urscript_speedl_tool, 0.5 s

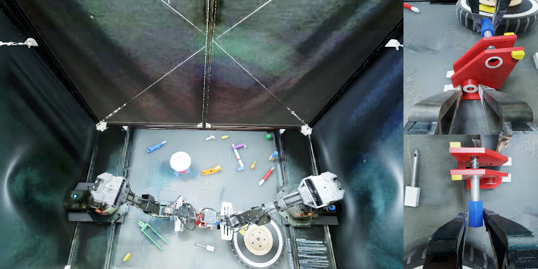R 96 1173 118, -39 92 2, 7 1 100, 18. L 1 1216 151, 88 48 -6, -7 0 -100, 21. Camera 1238, 2 90 44, 100 -2 0

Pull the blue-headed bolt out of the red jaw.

speedl(in_tool([-0.022, 0.001, -0.009, 0.00, 0.00, 0.00]), a=5) # right
rq_move(255) # right
speedl(in_tool([0.000, 0.000, 0.000, 0.00, 0.00, 0.00]), a=5) # left
rq_move(255) # left
